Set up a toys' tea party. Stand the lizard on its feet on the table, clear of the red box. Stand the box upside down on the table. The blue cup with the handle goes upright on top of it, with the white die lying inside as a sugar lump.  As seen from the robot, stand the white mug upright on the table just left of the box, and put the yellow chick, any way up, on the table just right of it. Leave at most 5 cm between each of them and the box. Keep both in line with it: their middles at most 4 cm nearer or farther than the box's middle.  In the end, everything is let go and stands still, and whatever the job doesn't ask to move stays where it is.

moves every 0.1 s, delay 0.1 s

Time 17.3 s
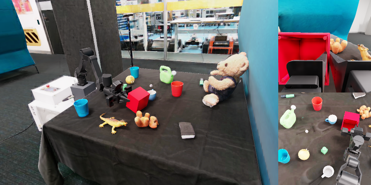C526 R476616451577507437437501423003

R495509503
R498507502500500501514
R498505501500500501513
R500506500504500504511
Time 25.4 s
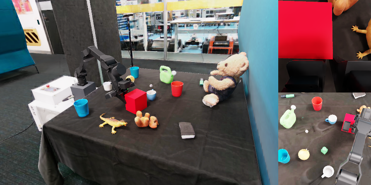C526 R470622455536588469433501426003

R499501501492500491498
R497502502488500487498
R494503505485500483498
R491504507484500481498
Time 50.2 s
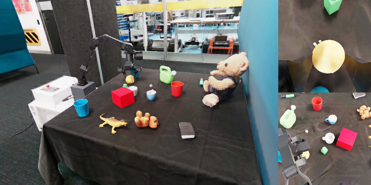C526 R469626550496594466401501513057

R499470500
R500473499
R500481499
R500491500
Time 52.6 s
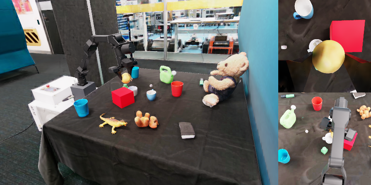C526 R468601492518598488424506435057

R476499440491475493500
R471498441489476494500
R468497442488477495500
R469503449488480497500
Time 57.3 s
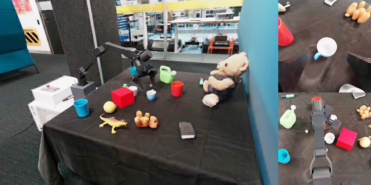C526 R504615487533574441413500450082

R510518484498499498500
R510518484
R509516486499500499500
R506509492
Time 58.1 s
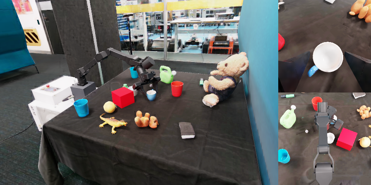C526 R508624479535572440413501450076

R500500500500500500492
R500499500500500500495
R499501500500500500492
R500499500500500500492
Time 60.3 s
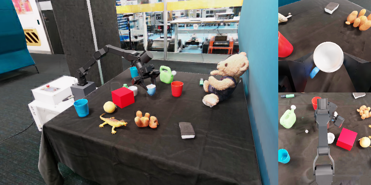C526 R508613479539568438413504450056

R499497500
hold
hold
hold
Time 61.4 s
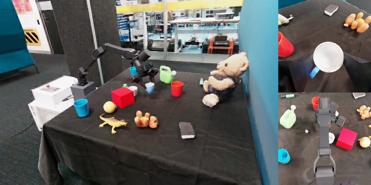C526 R505609478540569439415504448056

R456474489501492503500
R450474490501491503500
R446480496501490503500
R444484500500489502500
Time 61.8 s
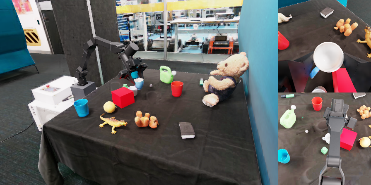C526 R487598474544571446421502438056

R448495505500490502500
R453503508499491501500
R467512508499493501500
R479519505500496500500
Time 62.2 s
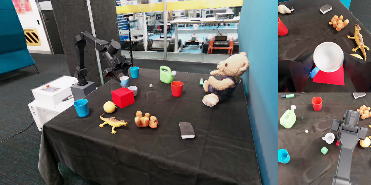C526 R467596475550572452430501429056

R491520502
R498518501
R500510499
R500506499
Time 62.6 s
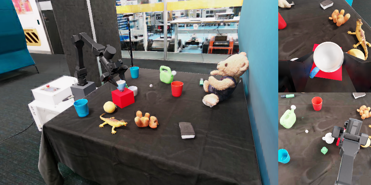C526 R463603477552572453432501427056

R500503500500500500521
R500502500500500500521
R500500499500500500512
hold
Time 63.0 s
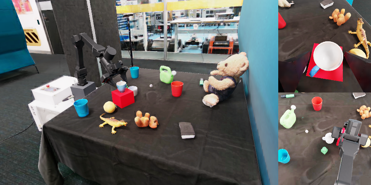C526 R464604477552572453432501427078

hold
hold
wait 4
R498495503
R495491505
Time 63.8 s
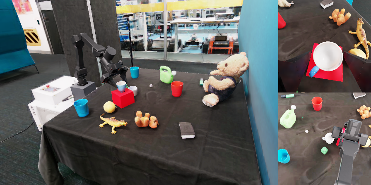C526 R463604477552572453432501427075

R493481510500498501495
R490475514500497501495
R504477519500491504479
R518484522500484506485
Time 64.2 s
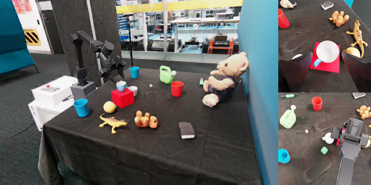C526 R461596480552573455434500425064

R537499528500475509482
R549512531501470510500
R553522534501468510494
R551526536501467509506
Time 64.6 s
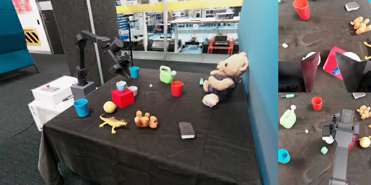C526 R476597492555579475464495407040

R547530540500467507500
R543531542500468506500
R538534544501469505500
R535535546502470504500
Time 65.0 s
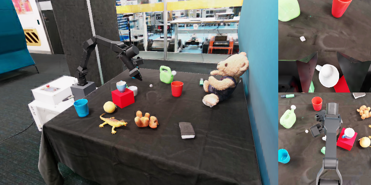C526 R494609508553585501509495401043

R529535544502473503500
R524532542501475502500
R515524530501482502500
R510516520501489501500
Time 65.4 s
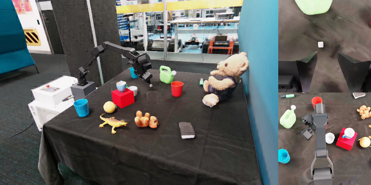C526 R505623525545586522545499411043

R504506508501495500500
R501502502
hold
hold
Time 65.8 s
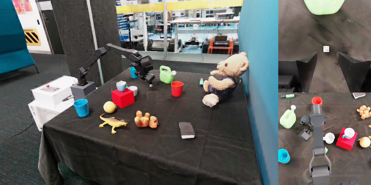C526 R506625528543586526551501414043

hold
hold
R503505502
R505508504
R508513505500501500500
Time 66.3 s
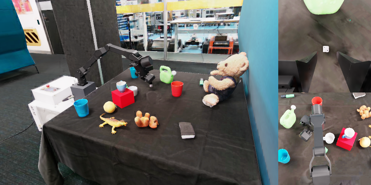C526 R507626529543586526551501414043

R509518505
R507514504
R505509503
R501504501500500500460
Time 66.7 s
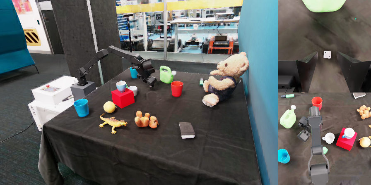C526 R510632531543586526551501414043

R501500499500500499460
R500501500500500500473
R501499500499500500488
R500499500500500500489
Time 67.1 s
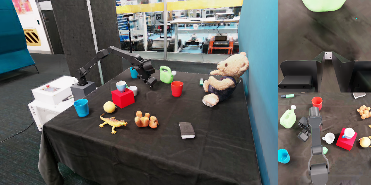C526 R510632531544586526550500414012

R500500500500500500489
R500494500
R499489500
R499478500500500498490
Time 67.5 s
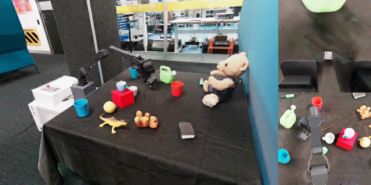C526 R510631531543586526551501414012

R499470500499500497490
R500473500
R500481500
R499492500
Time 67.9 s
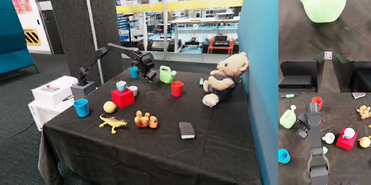C526 R510621531546585525550498414012

hold
hold
hold
R498498493500504500490
R495494486500508501490
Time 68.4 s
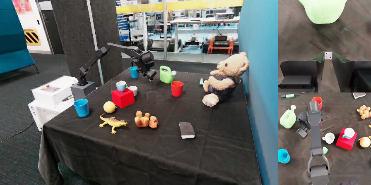C526 R510620531546585525550498413012

R487487470501516503490
R480482459501522504490
R473477451501527504490
R468476447501530505490
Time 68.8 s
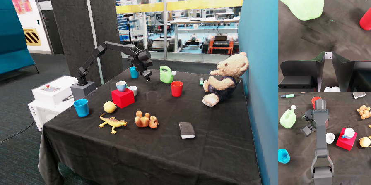C526 R504614518547587514528500404012

R464476449502531505490
R461475451502531504490
R458475453501532503490
R456474454501532502490
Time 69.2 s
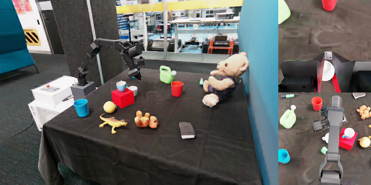C526 R490604497543590495485502401012

R454476458501532501490
R452475461501531501490
R459486470501526502490
R466496477501521502490
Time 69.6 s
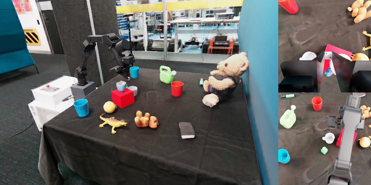C526 R472595480535591478444502417012

R480511488502512503490
R490521494504506504490
R497522498504502504490
R500521499504501504490
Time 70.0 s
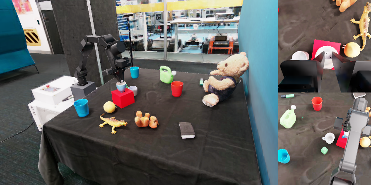C526 R464599475527593476432501426012

R500514500502500502490
R500509500501500502490
R500504500501500501514
R500500500500500500510
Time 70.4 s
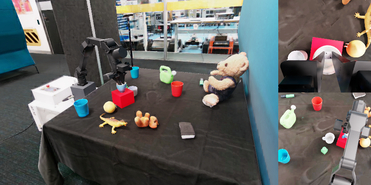C526 R464604476524595479432501427012

R500501501500500500509
hold
hold
hold
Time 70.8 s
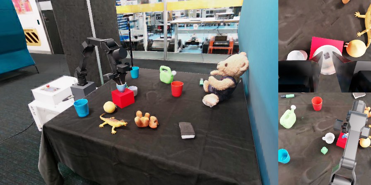C526 R464604476523595479432501427020

hold
hold
R500494500499500499500
R501487500498500498500
R499473501497500496500
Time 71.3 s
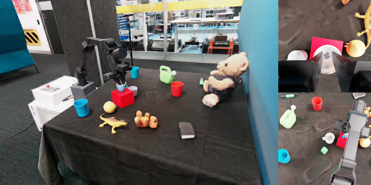C526 R464603476524595479432501427020

R496464502496500495500
R492458508496500495500
R487459512496500496500
R487470512498500498540
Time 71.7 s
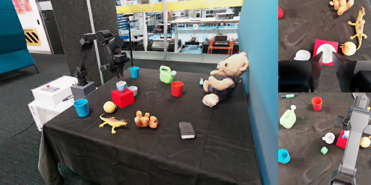C526 R462589477530592474432501427020

R489481509499500500540
R495493505500500500526
R498498502
hold
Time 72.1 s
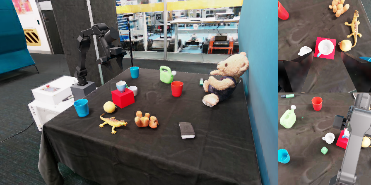C526 R459582480531591473432501427062

hold
hold
hold
hold
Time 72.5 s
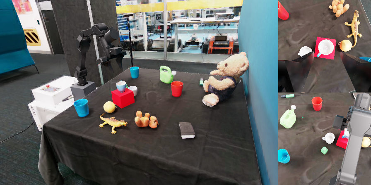C526 R459582480531591472432501427060

hold
hold
hold
hold
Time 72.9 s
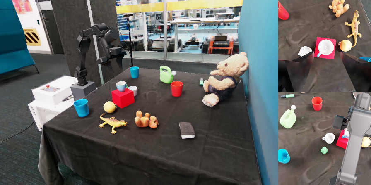C526 R459582480531591472432501427060

hold
hold
hold
hold
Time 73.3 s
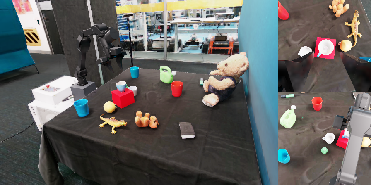C526 R459582480531591472432501427060

hold
hold
hold
hold
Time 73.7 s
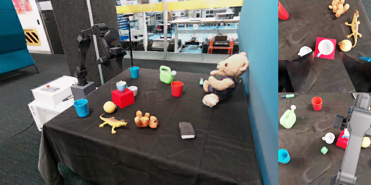C526 R459582480531591472432501427060

done
